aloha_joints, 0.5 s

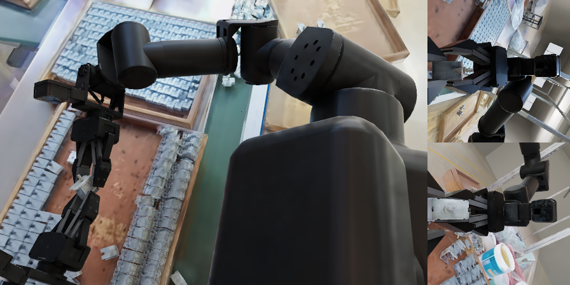R joints -28 -43 26 -100 -46 42 72, 400 -93 254, -18 96 -20, 88 7 -47, 39. L joints -78 47 -107 -104 90 -2 -30, 392 -55 254, -2 -99 -16, -89 -6 46, 21. Camera 124 32 830, 9 -41 -91, -98 -22 0
[-1.359, 0.812, -1.861, -1.819, 1.576, -0.038, -0.515, 0.19, -0.492, -0.744, 0.462, -1.739, -0.808, 0.736, 1.262, 0.36]

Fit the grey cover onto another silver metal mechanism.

[-1.371, 0.810, -1.858, -1.811, 1.592, -0.017, -0.517, 0.00, -0.492, -0.744, 0.462, -1.738, -0.808, 0.736, 1.262, 0.36]
